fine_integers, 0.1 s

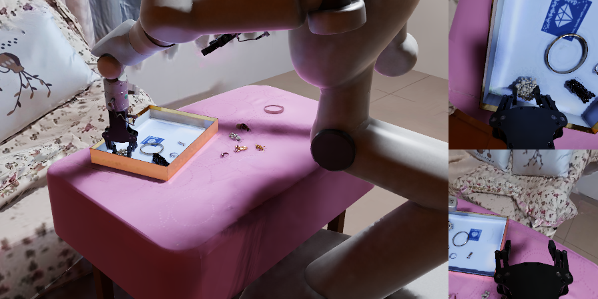R 466 -228 220, 81 11 -57, 15 -99 2, 69. L 546 137 27, 5 -4 -100, -95 -32 -3, 32. Camera -234 1141 704, 38 -79 -47, -90 -43 0
46586,-22786,22042,-27303,-2260,-14249,6940,54641,13675,2659,25425,-18343,1009,3159

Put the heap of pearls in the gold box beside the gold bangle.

46586,-22786,22041,-27303,-2260,-14249,6940,54254,12962,1926,25292,-18131,1070,2460
